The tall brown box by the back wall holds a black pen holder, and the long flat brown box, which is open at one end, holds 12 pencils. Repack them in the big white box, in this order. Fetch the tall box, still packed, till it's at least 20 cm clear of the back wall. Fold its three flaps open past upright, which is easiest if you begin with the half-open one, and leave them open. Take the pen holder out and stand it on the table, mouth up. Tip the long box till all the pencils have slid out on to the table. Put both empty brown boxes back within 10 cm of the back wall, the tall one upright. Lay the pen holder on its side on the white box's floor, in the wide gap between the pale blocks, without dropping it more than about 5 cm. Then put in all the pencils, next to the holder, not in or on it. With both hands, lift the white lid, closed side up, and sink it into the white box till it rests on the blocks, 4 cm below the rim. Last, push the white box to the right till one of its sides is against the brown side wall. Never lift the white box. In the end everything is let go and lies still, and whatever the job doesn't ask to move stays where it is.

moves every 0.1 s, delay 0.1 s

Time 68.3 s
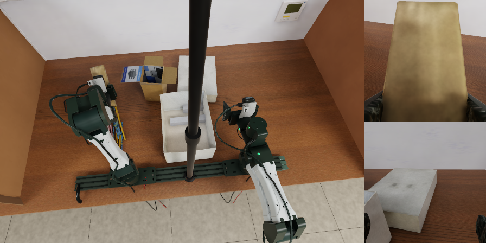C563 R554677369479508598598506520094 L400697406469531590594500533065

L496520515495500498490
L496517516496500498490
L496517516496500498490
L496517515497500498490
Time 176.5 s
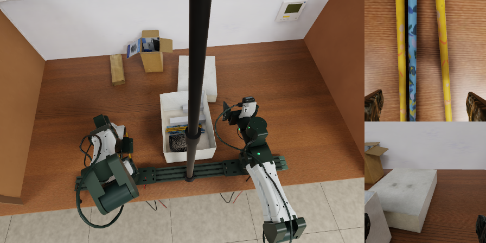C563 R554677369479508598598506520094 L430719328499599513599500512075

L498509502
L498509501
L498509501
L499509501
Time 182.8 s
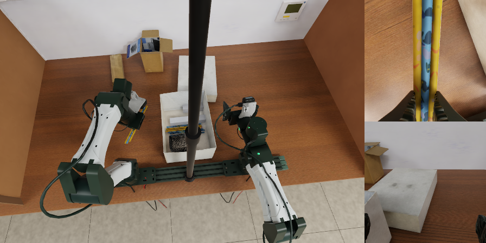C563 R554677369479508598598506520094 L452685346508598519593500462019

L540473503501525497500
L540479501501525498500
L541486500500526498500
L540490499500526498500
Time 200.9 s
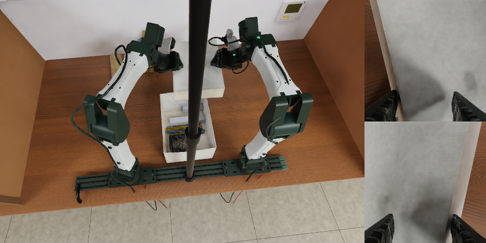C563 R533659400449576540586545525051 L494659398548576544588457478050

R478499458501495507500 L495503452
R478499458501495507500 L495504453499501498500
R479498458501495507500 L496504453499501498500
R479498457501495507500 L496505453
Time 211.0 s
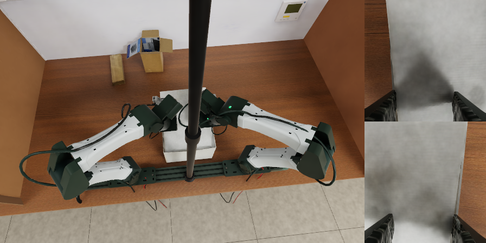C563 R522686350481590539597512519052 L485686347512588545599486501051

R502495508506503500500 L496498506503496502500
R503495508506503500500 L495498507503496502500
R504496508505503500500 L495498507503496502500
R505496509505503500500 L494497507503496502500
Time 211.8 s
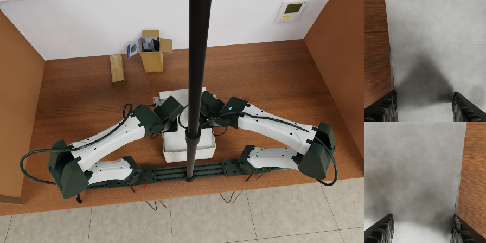C563 R522686349481590540597512519052 L485686346511588546599487502051

R505496509505504500500 L493498508502497502500
R505496510505503500500 L494498507502497501500
R505496510505503500500 L495498506502497501500
R505497509504503499500 L496499505
R505498507503503499500 L497499504
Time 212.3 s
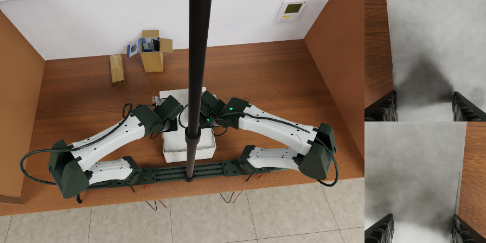C563 R522686350480589541597513519052 L485685347510588546599487503051

R505498506503502499500 L497500503
R505499505503502499500 L497500503
R505500504502502498500 L497500502
R505501502 L497501501
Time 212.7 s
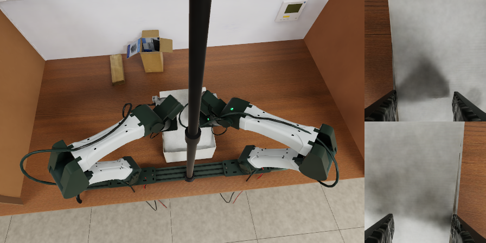C563 R522685351479588544597514518051 L485685347510588547599487503051

R504502501 L497502500
R503502500 L497502500
R502502500 L497502499
R502502499 L498502499
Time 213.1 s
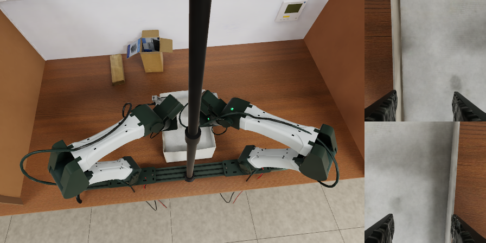C563 R522685352481587545598513518051 L484685348510587548599487504051

R501502499 L498502499
R501502499 L499502499
L499502499
L499502498
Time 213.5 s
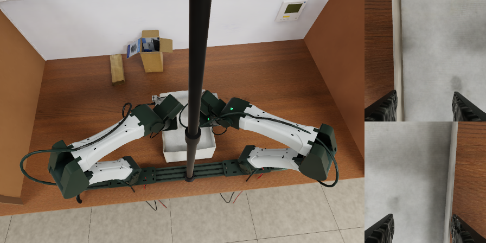C563 R523685351482587545598512517051 L484685348509587548599487504051

L499502498
L499502499
L499502499
L499502499
L499502499
R508488500500501500540 L495493499500503501540
R515475501500503500540 L491485499500505502540
R520463505501506502521 L490480500501510501523
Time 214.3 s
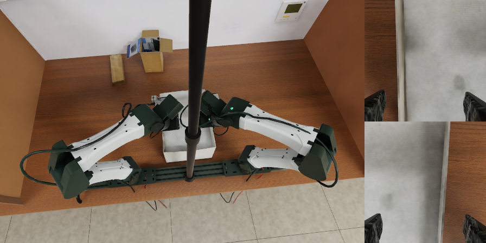C563 R526686351486589542599508515081 L482685347507588546599490504080

R518452510504507505500 L495475503503515499500
R520454510504507505500 L496476502503519499500
R524468512504510503500 L495479500503523501500
R528479514503513503500 L493479499503527503500
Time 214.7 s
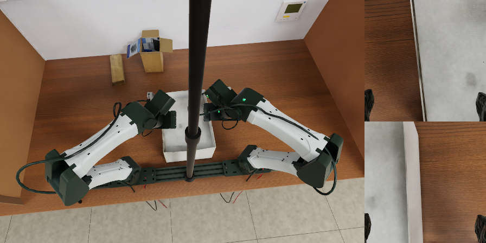C563 R536676353493590543600506503093 L477681348509588546600493495093

R532488514502515502500 L493480499503530503500
R534489514503516501500 L494481498504532503500
R535488513503515501500 L495485497504533504500
R536488512503515501500 L496487495504534504500
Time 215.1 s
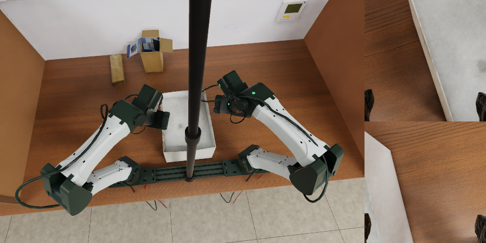C563 R548675358503590543598505482093 L472678348514589544596499473093

R537488512503515501500 L496489495505534503500
R536487512503515501500 L497491495505534503500
R535487514503515501500 L498494494506534502500
R534487515503515500500 L498499492506534502500
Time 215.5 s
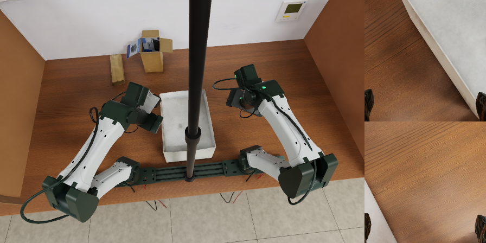C563 R563674361515590541591503459093 L466677347519590540586505449093

R535488517503516500500 L499504491506535502500
R536487518503517500500 L500512488504535502500
R537486520504518499500 L502519487504535502500
R538486521505519498500 L503522487504535500500
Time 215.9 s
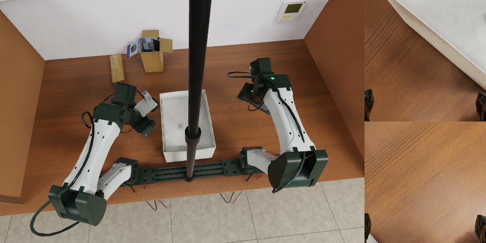C563 R576674365524591534580501440093 L463679346525589538569511428093

R540487521505521497500 L507524489505535498500
R542487520505523496500 L510526492506535496500
R542487520505524496500 L516529495507534494500
R543487521506525496500 L520532496506533492500
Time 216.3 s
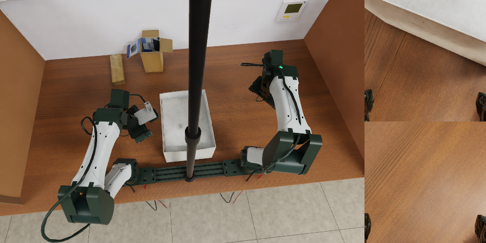C563 R589674370533591526564498423093 L461688343533589532545514412093

R544487521506525496500 L526534496504533491500
R545488520506526495500 L529534497503532491500
R531488516506518496500 L524521496503523493500
R528488515506516496500 L517508493502515494500
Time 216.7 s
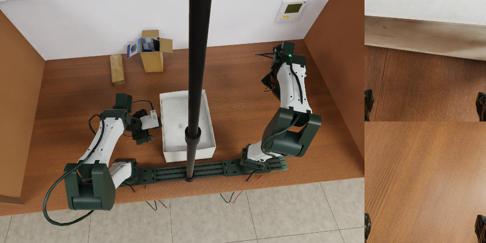C563 R602674374541590516543496410093 L465700344544587522520515403093

R527487514506514496500 L514499494503509494500
R529488514505515496500 L512498496502507494500
R521490511505510496500 L511498496501505494500
R518489510505508497500 L511498496501505495500
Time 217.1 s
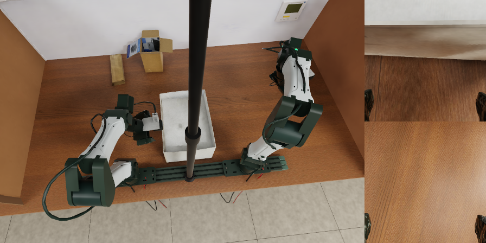C563 R610674377545589511530496405093 L467701344546586521514516402093

R517488509504507497500 L509499496500504496500
R518488510504507497500 L506499497500502497500
R515490508503506497500 L503499499
R513490507503506497500
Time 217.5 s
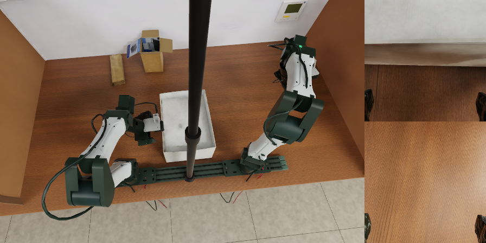C563 R615673379546588508523497403093 L469701343550584519511516402093

R512490507503505497500
R513490507503505498500
R513490506503505498500
R510490506503504498500
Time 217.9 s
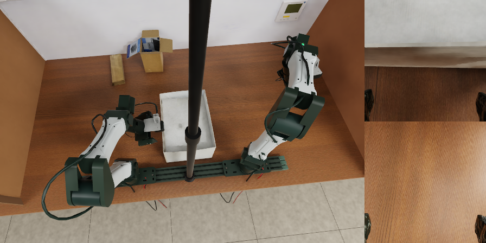C563 R617673380547588506519497402093 L469701343551584519511516402093

R506491506503503498500
R505491506503502498500
R505491506503501498500
R504491505503501498500
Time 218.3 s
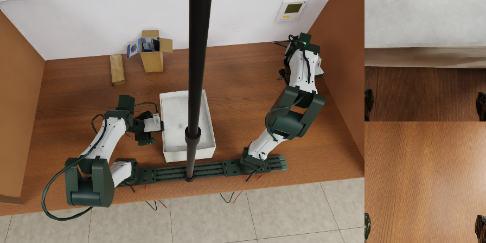C563 R619673380547588506517497402093 L469701343551584519511516402093

R504491505503501498500
R503493504503501498500
R502496502
R501498501
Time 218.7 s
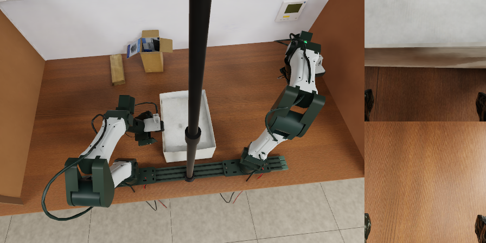C563 R619671381548587507517499401093 L469701343551584519511516402093

R501498502
R501498502
R501499501
hold
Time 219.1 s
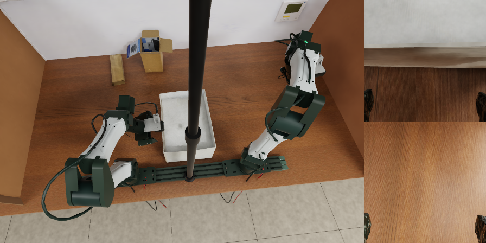C563 R619671381549587507516499401093 L469701343551584519511516402093

hold
hold
hold
L509502501
L519504502
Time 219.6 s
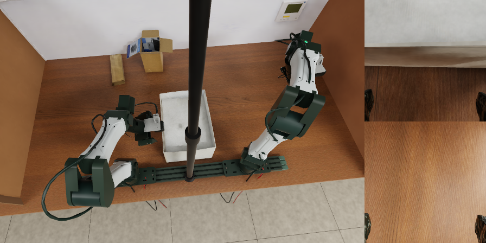C563 R620671381549587508516500401093 L470701343551584520510517402093

L523504499
L522505496496495500500
L522504496496491500500
L526503494496490499500
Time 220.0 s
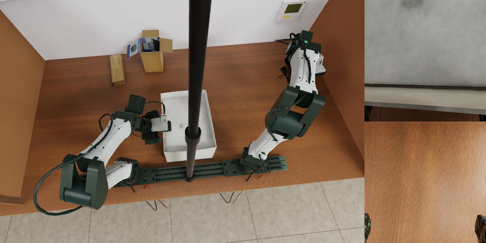C563 R620671381549587508516500401093 L477701344550584521508520402093

L530502494495489499500
L532502495495487498500
L534502497495485499500
L535504497494484500500
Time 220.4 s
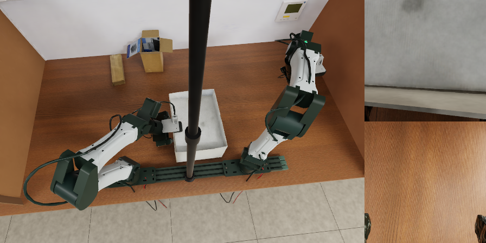C563 R620671381549587508516500401093 L489701343550583525513521403093

L536505500494483500500
L538500506496482500500
L541494512498483499500
L543489517501484497500
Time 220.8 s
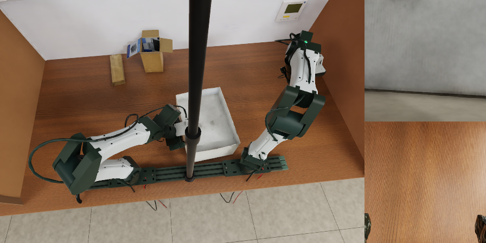C563 R620671381549587508516500401093 L501705340546585525522516404093

L544488522502488497500
L544489523502491497500
L545489525502493497500
L547489523502495497500
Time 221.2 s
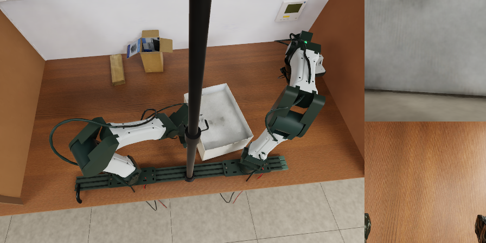C563 R620671381549587507516499401093 L513705344543586528530516406093

L548489523502496497500
L548489522502497497500
L548489522502497497500
L548490521503498497500
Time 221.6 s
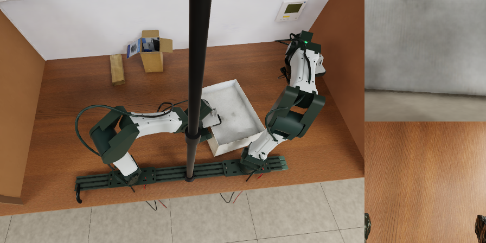C563 R620671381549587508516500401093 L527704350543585529531516406093

L547491520502498498500
L546492520502498499500
L546493520
L547493519502498498500
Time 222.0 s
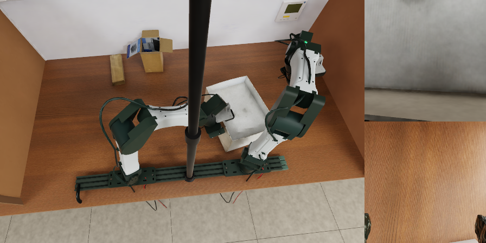C563 R620671381549587508516500401093 L540703355544585530532516407093

L543493519502500498500
L538494518
L531496516501502499500
L522497512
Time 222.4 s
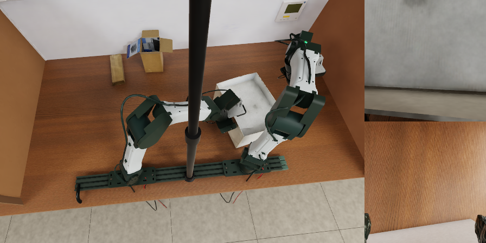C563 R620671381549587508516500401093 L552702360545584530532516407093

L519497510
L518498509
L519498509501502500500
L518498508501503500500
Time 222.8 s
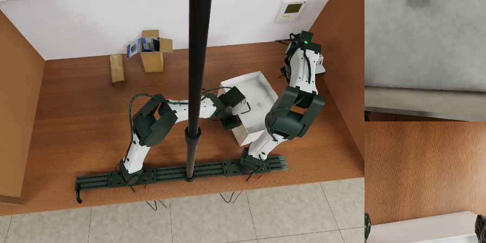C563 R620671381549587508516500401093 L556702363545584530532516407093

L517499507501503499500
L517499507501503499500
L516499506501503500500
L516499506501503500500
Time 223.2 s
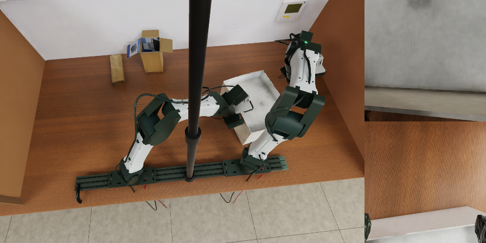C563 R620671381549587508516500401093 L559701365545584530531517406093

L513499505501503499500
L511500503501503499500
L509500502501503500500
L509500503
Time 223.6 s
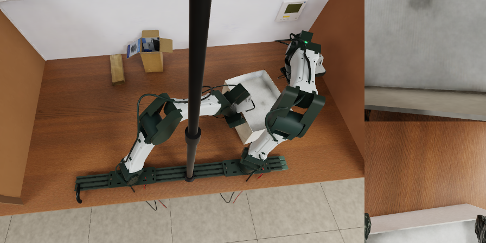C563 R620671381549587508516500401093 L561701365545584530531517406093

L509500503
L508500502
L506501501
L504501500
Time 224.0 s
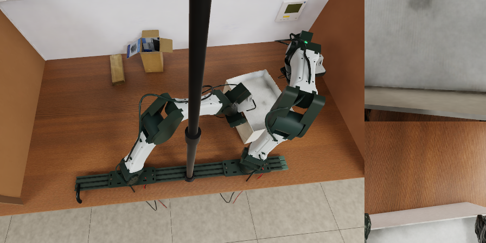C563 R620671381549587508516500401093 L562701366546584530530517406093

L502501500
hold
hold
hold
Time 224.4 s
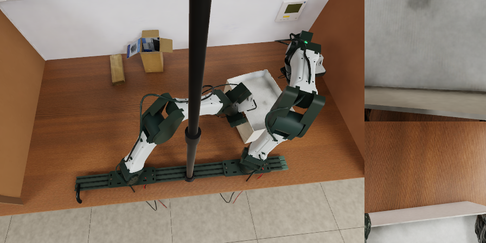C563 R620671381549587508516500401093 L563701366546584530528518406093

R486502499 L487500496
R472504497500499500500 L473499492
R462505495500497500500 L459499489499499500500
R458505493500495500500 L451489492500496499500
R459506491500495499500 L451479499502494497500
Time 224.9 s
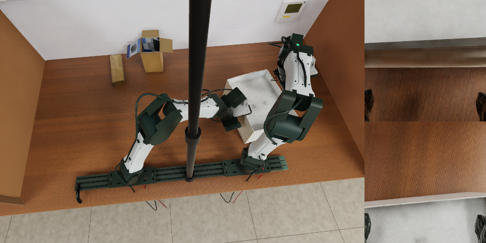C563 R611673380548587509520500402093 L557705361545585526526516405093

R460507491500496499500 L449478503502492498500
R460506491499497499500 L446483506502491499500
R461505492499498499500 L446487506502491499500
R461504493 L446488505502490499500
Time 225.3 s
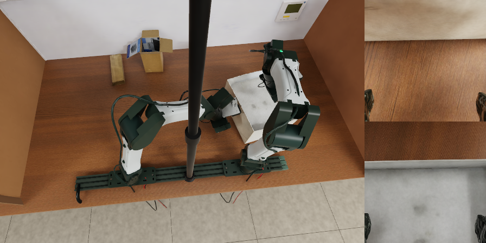C563 R597675376547588513527500404093 L544701359545585529530516406093

R461504493501501499500 L446488505502490500500
R461504493 L446488504502490500500
R461504493501502498500 L445490504501490500500
R461504493501503498500 L443492502501490500500
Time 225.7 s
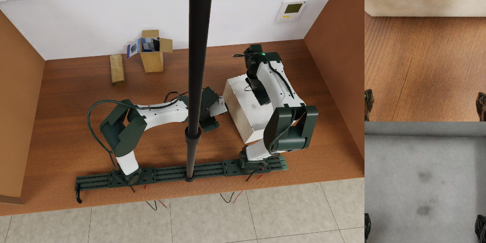C563 R583676374546588514531500405093 L531697359544584532536516408093

R462504493501503498500 L443494501501490501500
R462507494501504498500 L443495499500491501500
R462509495501504498500 L444496498500491502500
R462514496500504498500 L444496498500491502500
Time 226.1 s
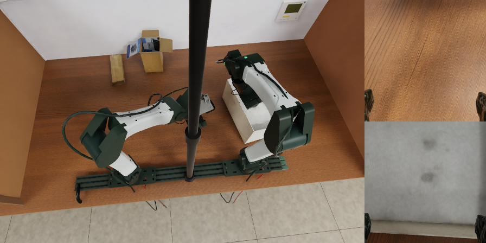C563 R569677371545588516533500405093 L516694359542583536543517411093

R463516496500504498500 L445497497500491501500
R468523496500504498500 L445498497500491501500
R472529495500504498500 L446499496500492501500
R483535496499504498500 L450500495500493501500
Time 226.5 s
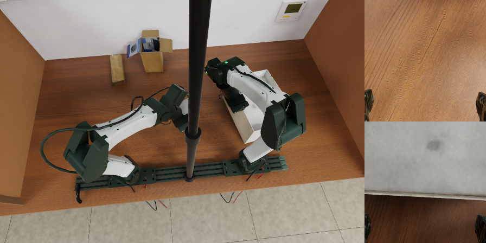C563 R558682369546587516532500405093 L501690358539583539550517415093

R491535498499504498500 L455501494500494501500
R497531497498503498500 L461503494499495502500
R497521497497501498500 L472505494499496502500
R499518498497500498500 L476507494499496502500
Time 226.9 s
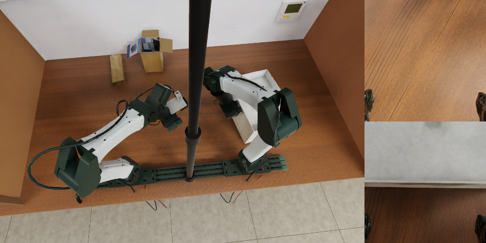C563 R555691369547587516529501404093 L490688358537583542554517418093

R500518499 L476508493498496502500
R501519498497499498500 L474508494498495502500
R502517498496499498500 L477507494499496501500
R502515499496499498500 L479507494499496501500
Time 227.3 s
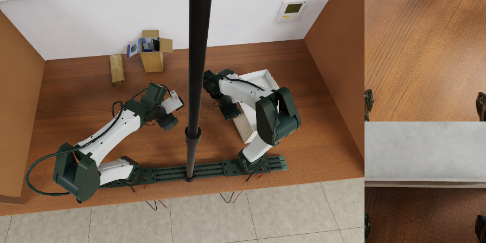C563 R555695369546587516529502404093 L486687358536583542555517418093

R502515499496499498500 L479508493499496501500
R503515499496499498500 L479508493498496501500
R504515498496499498500 L480509493498496502500
R503511498496499498500 L483509493498496502500
